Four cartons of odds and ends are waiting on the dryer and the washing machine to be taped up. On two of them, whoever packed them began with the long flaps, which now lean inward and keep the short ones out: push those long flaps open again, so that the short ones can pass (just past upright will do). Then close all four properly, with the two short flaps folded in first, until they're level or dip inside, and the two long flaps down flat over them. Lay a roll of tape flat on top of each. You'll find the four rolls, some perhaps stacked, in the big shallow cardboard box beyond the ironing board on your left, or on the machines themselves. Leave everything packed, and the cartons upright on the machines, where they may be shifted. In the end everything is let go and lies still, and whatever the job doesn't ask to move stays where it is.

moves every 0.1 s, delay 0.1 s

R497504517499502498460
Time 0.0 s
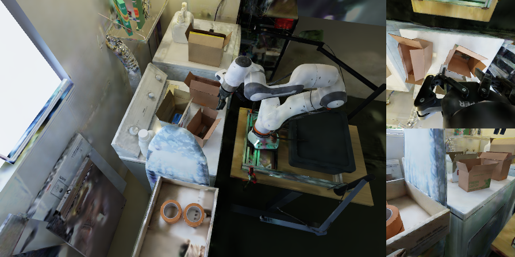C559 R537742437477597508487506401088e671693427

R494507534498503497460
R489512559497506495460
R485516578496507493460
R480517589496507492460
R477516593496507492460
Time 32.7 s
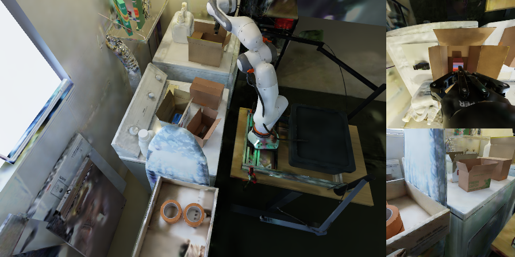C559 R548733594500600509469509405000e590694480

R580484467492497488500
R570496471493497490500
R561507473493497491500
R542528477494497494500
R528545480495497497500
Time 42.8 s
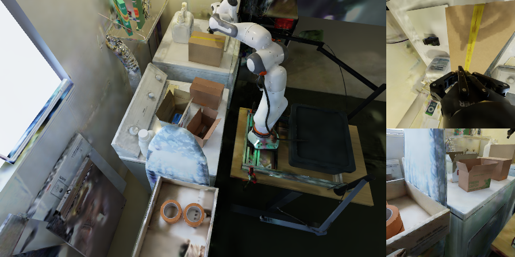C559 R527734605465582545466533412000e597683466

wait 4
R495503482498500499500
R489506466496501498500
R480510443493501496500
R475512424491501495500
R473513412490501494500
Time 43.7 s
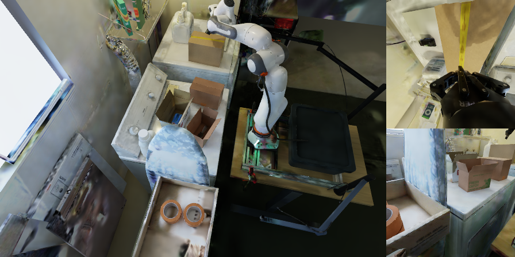C559 R523737597469585542465531411000e598682464

R474514407490501494500
R477515406489501494500
R478516407489501494500
R479517408489501493500
R478517410490501493500
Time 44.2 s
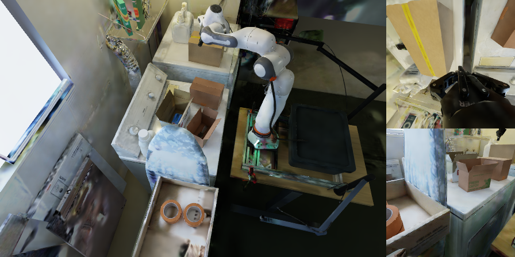C559 R509742562478593528467520408000e602678453

R477517411490501493500
R477517413490502493500
R477517414490502493500
R477516416490502493500
R476516416491502493500
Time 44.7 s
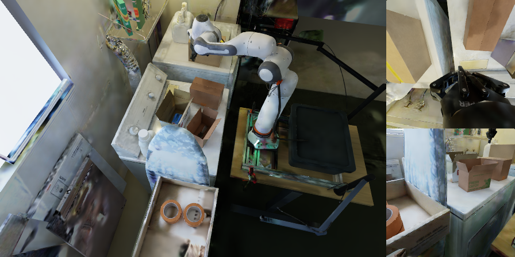C559 R499747533487598517466512407000e603677448

R476516417491502493500
R475516418490501493500
R474516420490501493500
R476514433491501495500
R476512445491502496500
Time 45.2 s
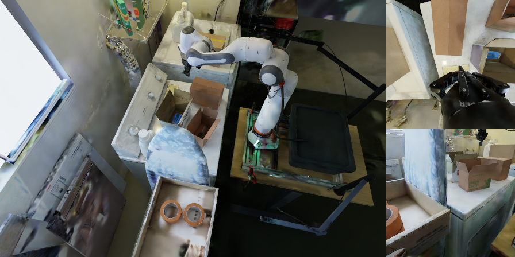C559 R490753499498600506466505406000e600677445

R482508467493502498500
R487505483495501499500
R491503493496501500500
R493502496496500501500
R494501496496500501500
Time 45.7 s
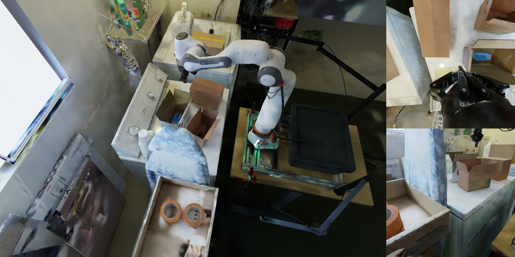C559 R487755492501600503465503406000e597678444

R494501496497500501500
R495501498
R496502499
R498501499
hold
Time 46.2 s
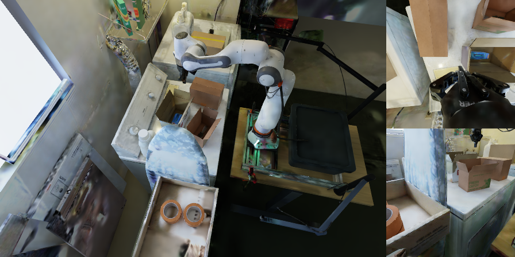C559 R485755491500600500464500407000e596678445

hold
hold
hold
hold
hold
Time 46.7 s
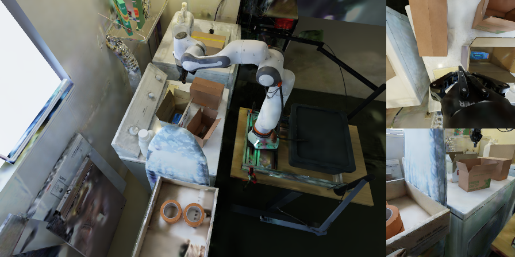C559 R485755491500600500465500406000e596678445

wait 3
R501512499
R501525499
R500537498
R498545499
R490536482
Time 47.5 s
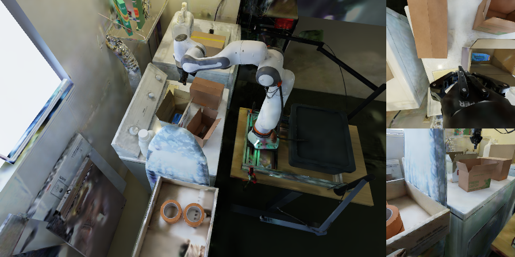C559 R486760490502600499465500406000e595678445

R483522466
R478517452
R475518445501502503500
R478528450501502503500
R481538458501503503500
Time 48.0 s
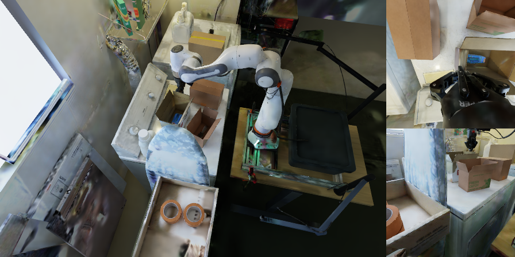C559 R480769475502600499468500405000e592679444

R486538472501503502500
R489534483501504502500
R492509490501504502500
R493485493501503502500
R491474480499503502500
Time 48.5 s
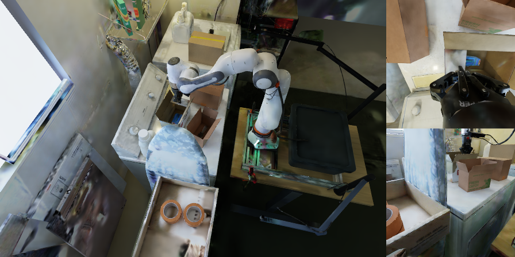C559 R477778467502600498467499406000e589680443

R489471466497503500500
R487472448495503498500
R485474436494503496500
R482476431493503495500
R480478431492503494500
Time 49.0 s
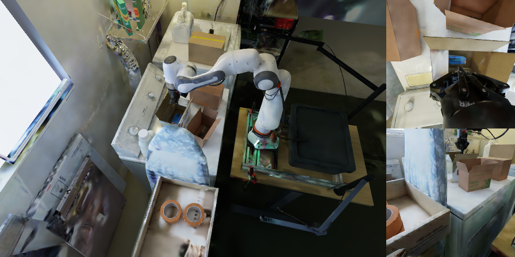C559 R473766449504600492468494406000e588681440

R477480432492503494500
R475482434492504494500
R474484434492504494500
R474485433492504494500
R475497440492504494500
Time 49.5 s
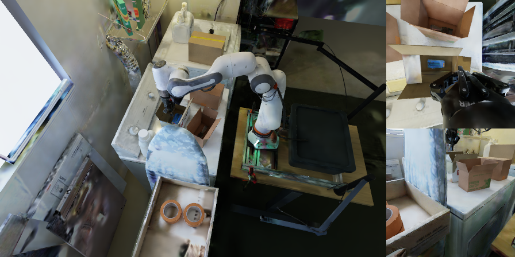C559 R468759426510598483467487406000e581683438

R477509447493504494500
R480527460495504495500
R483540470496504496500
R493532498498504497500
R500520521499504499500
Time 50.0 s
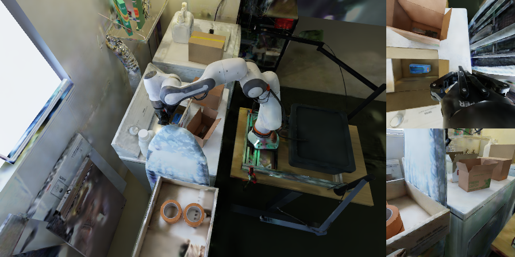C559 R464764408516596475467482407000e573689436

R507505541499504501500
R513496552499504502500
R520503554500503502500
R525513551
R525526541
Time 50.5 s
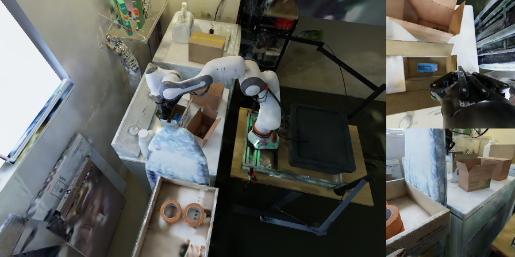C559 R466767425517595474464482409000e573689440

R521536532
R515536521
R512532514
R507507509500501503500
R502484507500501503500
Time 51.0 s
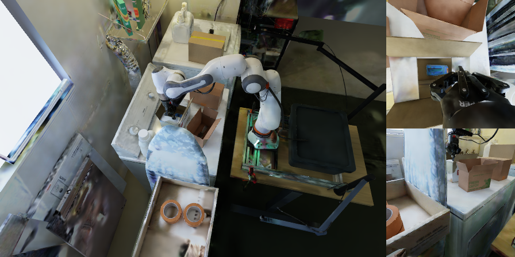C559 R471778434519595474464482408000e576687442

R499466507500502503500
R498455508500502503500
R500464506
R501478505
R501491503
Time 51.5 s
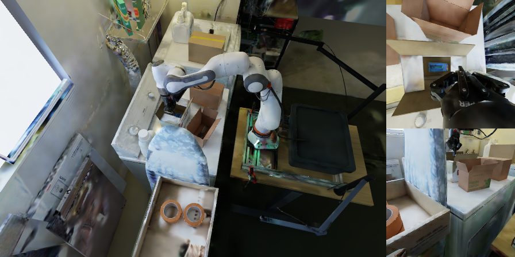C559 R470766435515595474465481408000e578686442

R502499502
R501501502
hold
hold
R501501498
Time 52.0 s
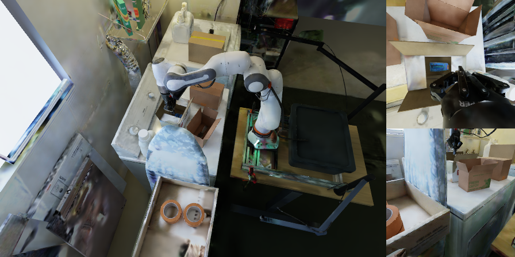C559 R470766436515595474464481409000e578686442

R501501498
R501501498
hold
hold
hold
